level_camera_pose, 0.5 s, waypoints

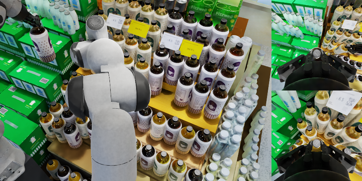R -187 737 936, -10 82 56, 99 1 17, 29. L -475 571 909, 13 82 56, 97 0 -23, 28. Camera 996, 0 76 65, 100 -1 0
R453684484490582556599501517029 L381643477513582556597500477028

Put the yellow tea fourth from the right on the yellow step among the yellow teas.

R451690487490582556599500517000 L381643477513582556597500477000
